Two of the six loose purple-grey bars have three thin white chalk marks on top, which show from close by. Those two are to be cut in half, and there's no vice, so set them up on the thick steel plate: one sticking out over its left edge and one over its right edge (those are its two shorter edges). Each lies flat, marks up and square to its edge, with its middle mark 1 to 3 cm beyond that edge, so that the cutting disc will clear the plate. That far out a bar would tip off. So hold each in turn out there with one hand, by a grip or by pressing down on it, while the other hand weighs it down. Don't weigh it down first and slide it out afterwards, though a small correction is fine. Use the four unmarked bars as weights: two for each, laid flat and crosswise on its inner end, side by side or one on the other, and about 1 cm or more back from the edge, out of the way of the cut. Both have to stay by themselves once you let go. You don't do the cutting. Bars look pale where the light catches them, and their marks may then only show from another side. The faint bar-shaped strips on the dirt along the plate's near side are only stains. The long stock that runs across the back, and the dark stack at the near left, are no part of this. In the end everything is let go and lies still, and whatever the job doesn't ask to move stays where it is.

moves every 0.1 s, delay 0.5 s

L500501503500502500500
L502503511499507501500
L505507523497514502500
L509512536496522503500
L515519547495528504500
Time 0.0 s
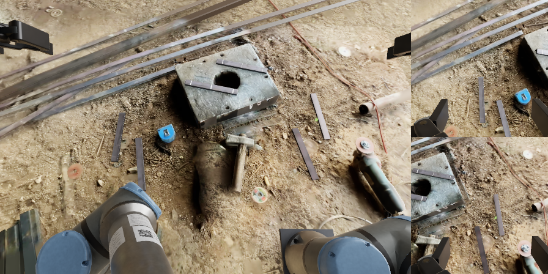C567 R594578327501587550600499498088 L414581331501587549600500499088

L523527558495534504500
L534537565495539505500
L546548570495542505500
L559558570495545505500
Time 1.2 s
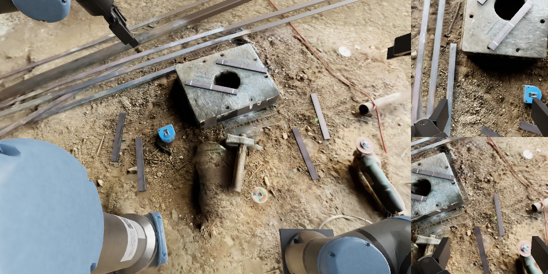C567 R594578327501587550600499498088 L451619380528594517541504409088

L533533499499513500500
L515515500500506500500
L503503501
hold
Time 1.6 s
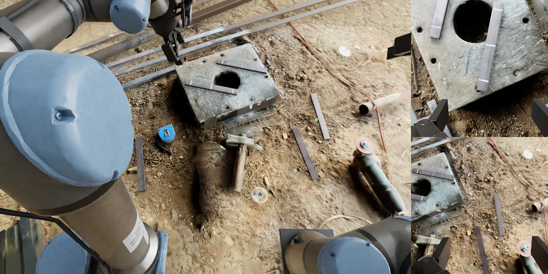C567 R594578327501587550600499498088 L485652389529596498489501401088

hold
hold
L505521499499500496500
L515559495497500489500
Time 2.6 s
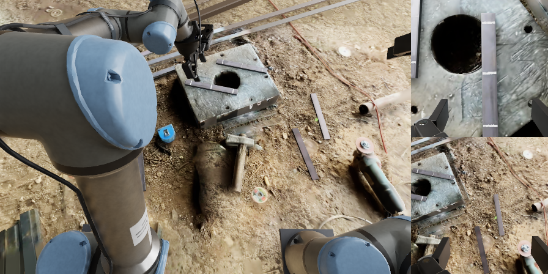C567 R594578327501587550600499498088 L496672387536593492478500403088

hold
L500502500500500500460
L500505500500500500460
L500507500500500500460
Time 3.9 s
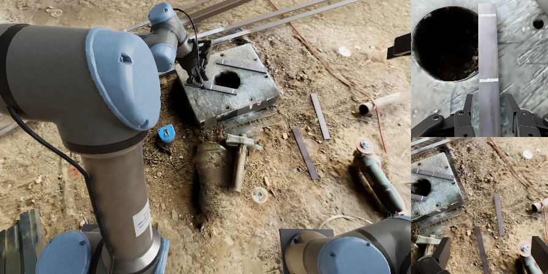C567 R594578327501587550600499498088 L498682386541591491478500403037

L500501500500500500475
L500501500500500500475
hold
hold
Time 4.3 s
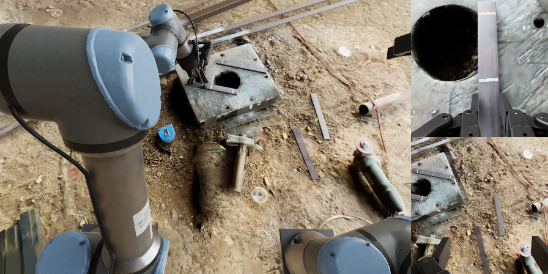C567 R594578327501587550600499498088 L498683386541591491478500403025

hold
hold
L500494500
L500487500
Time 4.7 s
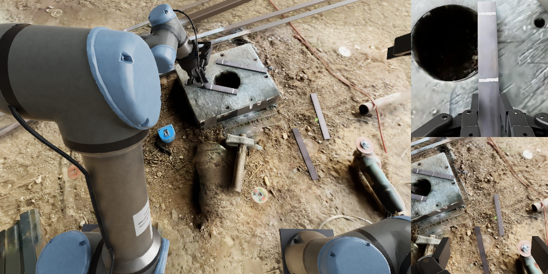C567 R594578327501587550600499498088 L498683386541591491478500403025

L492475497500492500490
L483467494500485500490
L485476495500487500490
L494489499500495500490
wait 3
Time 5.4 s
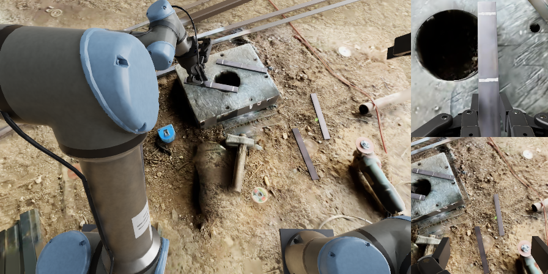C567 R594578327501587550600499498088 L497678385541591492483500402025

hold
L492503498500496500490
L471508492500486500490
L447513484500473501490
L435514476501466500490
L439513473501467500490
L457508478501476499490
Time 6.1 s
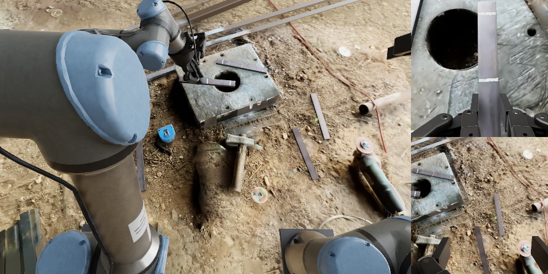C567 R594578327501587550600499498088 L494674384542591496491500400025

L480502490500489500490
L495500497
hold
hold
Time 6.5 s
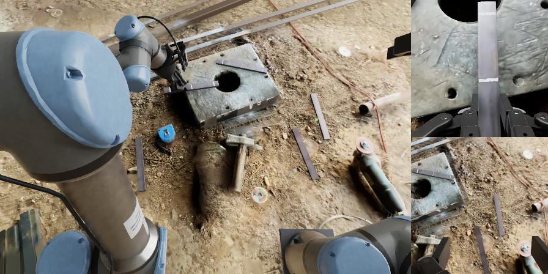C567 R594578327501587550600499498088 L476678378541591509523500403025

hold
L500500501
L500501501
L500502502
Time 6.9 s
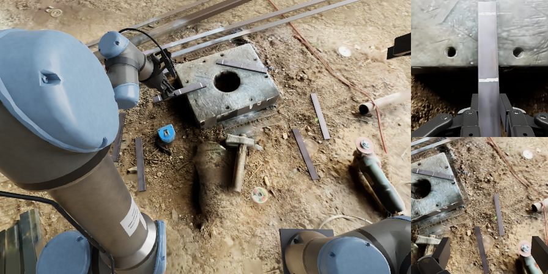C567 R594578327501587550600499498088 L468680374539591515537500407025

L500503501
L500503502
L500502501
L500503501
L500503501
L500503502
L500503501
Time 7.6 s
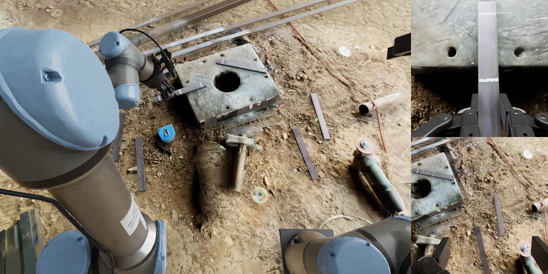C567 R594578327501587550600499498088 L468680374539591516537500407025

L500503501
L500503500
L500504500
L500503500
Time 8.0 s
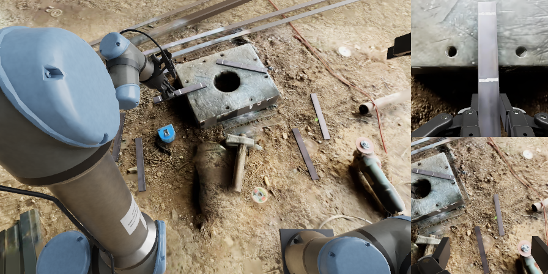C567 R594578327501587550600499498088 L468681375539591516537500407025

L500503500
L500502499
L500503499
L500504499
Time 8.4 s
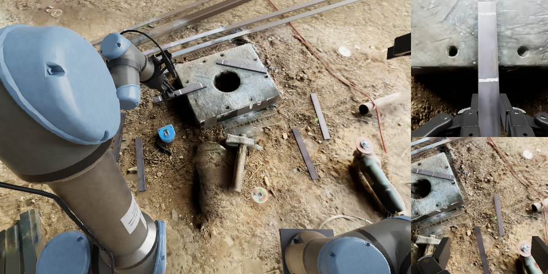C567 R594578327501587550600499498088 L468682375539591516537500407025

L500503500
L500503500
L500500500
hold
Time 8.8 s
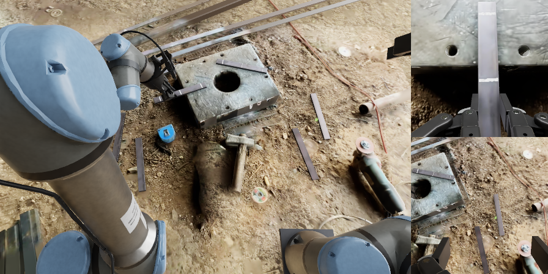C567 R594578327501587550600499498088 L468683375539591516537500407025

hold
hold
hold
R499507503
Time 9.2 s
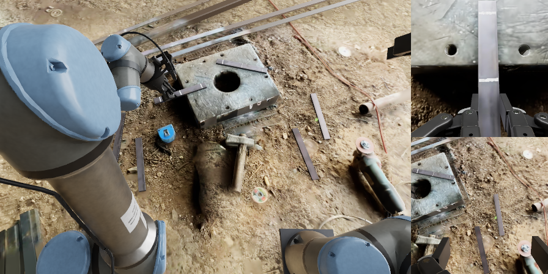C567 R594578327501587550600499498088 L468683375539591516537500407025

R496526510497498499500
R493554519495497499500
R491583523492495498500
R493605519490494499500
R495621509488493498500
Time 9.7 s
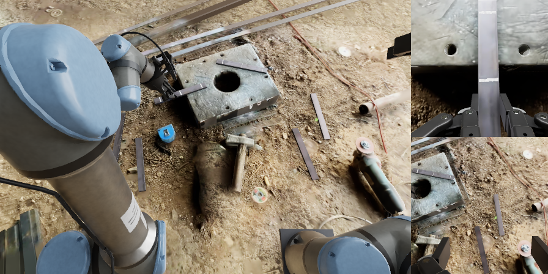C567 R594579328501587550600499498088 L468683375539591516537500407025

R499628494488493499500
R502627479488493499500
R505618464489493500500
R506603455489494500500
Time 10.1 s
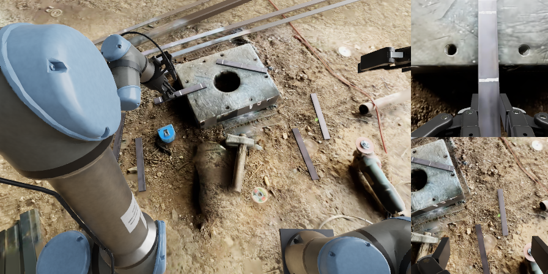C567 R591605335501591542600498504088 L468683375539591516537500407025

R507584452491494501500
R506560459493496501500
R504536472496497501500
R501515487
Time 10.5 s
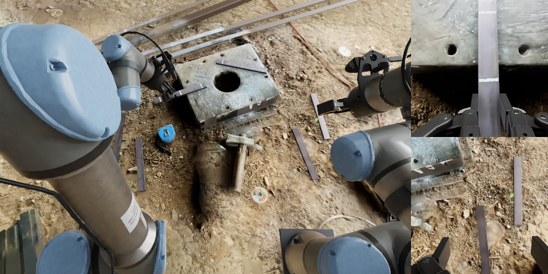C567 R592646331499595530599498512088 L468683375539591516537500407025

R500503497
hold
hold
hold
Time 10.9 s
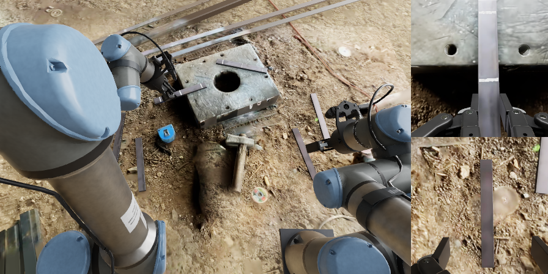C567 R594674315496598519598500519088 L468683375539591516537500407025

R500503502499500500500
R499513508496500499500
R499526516492500498500
R498539520489500497500
R499546519488500497500
R500545514489500498500
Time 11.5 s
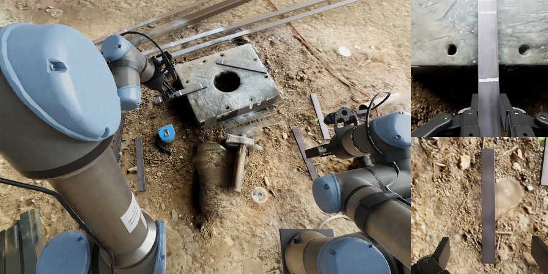C567 R594677313496598518598501519088 L468683375539591516537500407025

R500533509492501499500
R500516504497501500500
R500504502
hold
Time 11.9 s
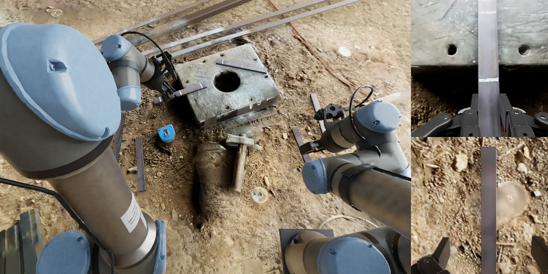C567 R593687319498600508598500519088 L468683375539591516537500407025

hold
hold
hold
R500502500500500500460
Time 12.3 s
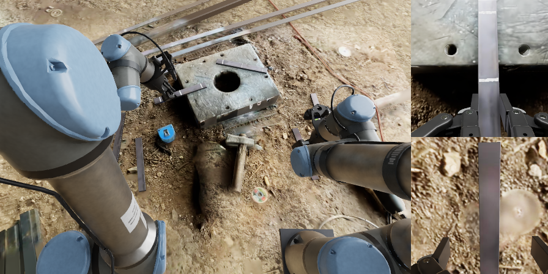C567 R593697322500600500598501518088 L468683375539591516537500407025

R500505500500500500460
R500507500500500500460
R500508499499500500469
R500507499499500500486
R500507499500500500492
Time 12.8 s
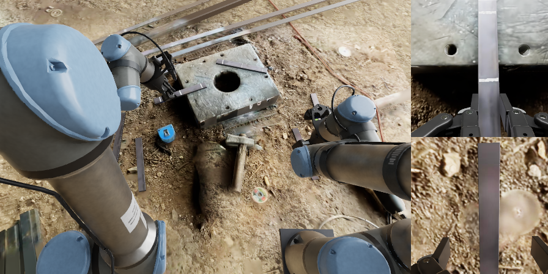C567 R593697322499600500598501518087 L468683375539591516537500407025

R500505500
R500504499
R500502499499500499462
R500501499499500499462
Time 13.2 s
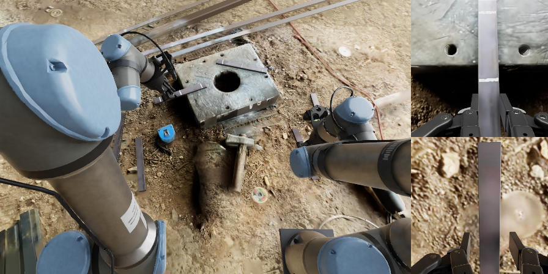C567 R593699322499600500598501518042 L468683375539591516537500407025

R501501499500500500464
R500501500500500500475
R500501500500500500475
R500501499500500500475
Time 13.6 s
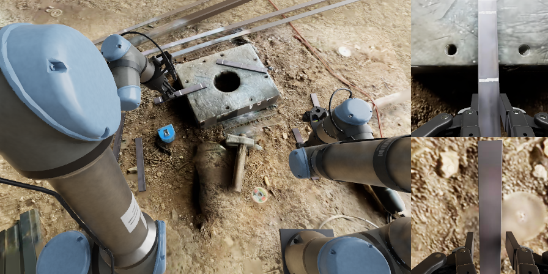C567 R593701322499600500598501518036 L468683375539591516537500407025

R500500500
R500500500
R500498499
hold
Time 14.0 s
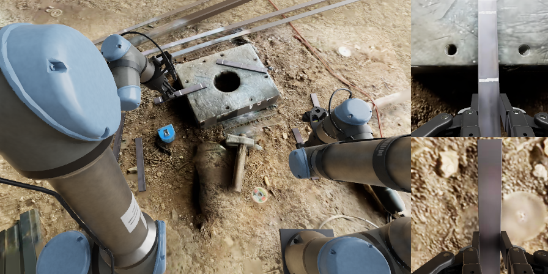C567 R593701322500600500598501518025 L468683375539591516537500407025

hold
hold
hold
R500493500
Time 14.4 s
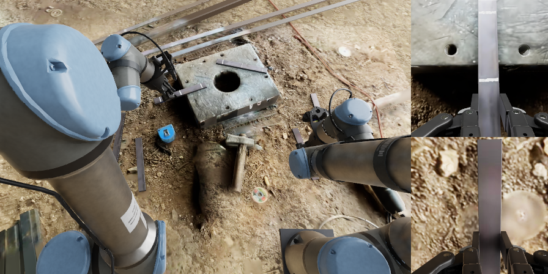C567 R593701322499600500598501518025 L468683375539591516537500407025

R500486500
R500463501
R500446501
R495447505501495500490
R491463507500489500490
R486475510500485500490
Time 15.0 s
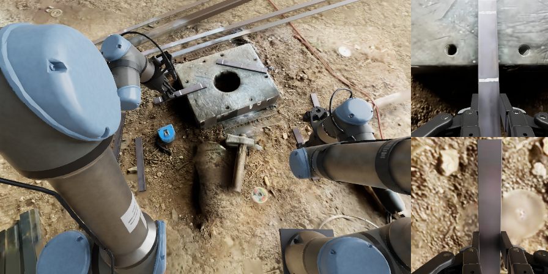C567 R593699321499600500598501518025 L468683375539591516537500407025

R484475512500485500490
R488484508500491500490
R495493504500496500490
hold
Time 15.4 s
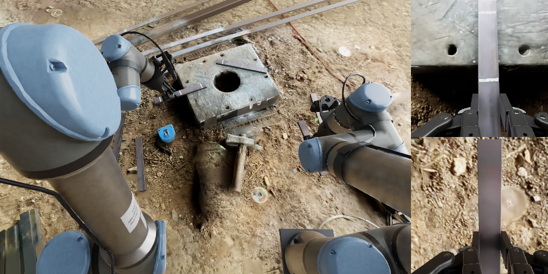C567 R593683322499600500598501522025 L468683375539591516537500407025

hold
hold
hold
R497498505
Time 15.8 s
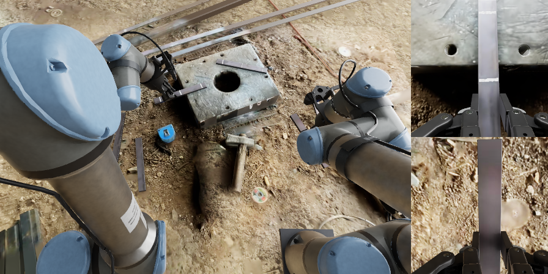C567 R588676325500600499593501537025 L468683375539591516537500407025

R487496518
R473492537
R457491554
R442490566
R426492573
R414495575
R403500572
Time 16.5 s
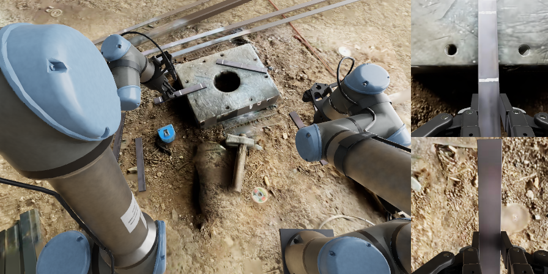C567 R585675329500600500593501537025 L468683375539591516537500407025

R396504565
R393509556
R396511545
R404514534
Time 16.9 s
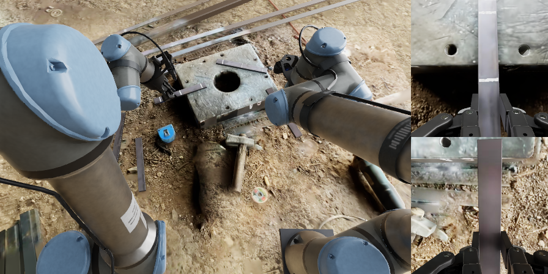C567 R563671353499600500593501537025 L468683375539591516537500407025

R417514523
R437513514
R460509507
R483505502
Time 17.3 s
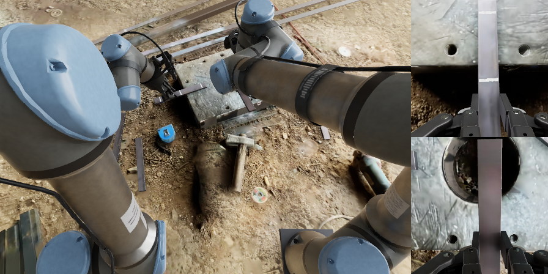C567 R526672377499600500593501537025 L468683375539591516537500407025

R496502500
hold
hold
hold
